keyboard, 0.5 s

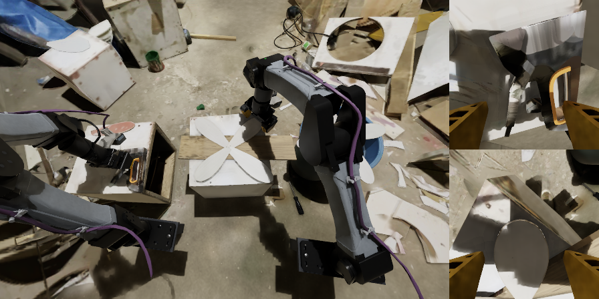R 89 570 364, -3 100 -6, 68 -2 -74, 81. L -425 570 198, 18 98 -4, 97 -18 -13, 78. Camera 600, -6 92 40, 100 6 0

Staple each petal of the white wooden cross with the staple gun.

R> d1 x1 L> d4 f12 s3 k1 x1
